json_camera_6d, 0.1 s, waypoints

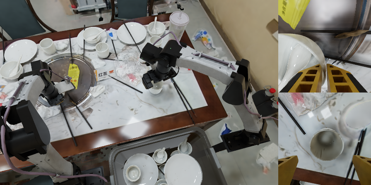R 87 -56 811, -8 33 94, 88 -42 22, 93. L -398 33 826, -12 35 93, 62 76 -20, 5. Camera 811, 0 -45 -90
{"right": {"position": [0.087, -0.056, 0.811], "rotation": [-0.469, -0.844, 0.258, 0.879, -0.420, 0.224], "gripper": 0.093}, "left": {"position": [-0.398, 0.033, 0.826], "rotation": [0.776, -0.550, 0.311, 0.619, 0.759, -0.202], "gripper": 0.005}}

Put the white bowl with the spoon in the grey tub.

{"right": {"position": [0.089, -0.054, 0.813], "rotation": [-0.470, -0.842, 0.264, 0.879, -0.418, 0.229], "gripper": 0.094}, "left": {"position": [-0.393, 0.006, 0.790], "rotation": [0.782, -0.555, 0.283, 0.605, 0.784, -0.135], "gripper": 0.000}}
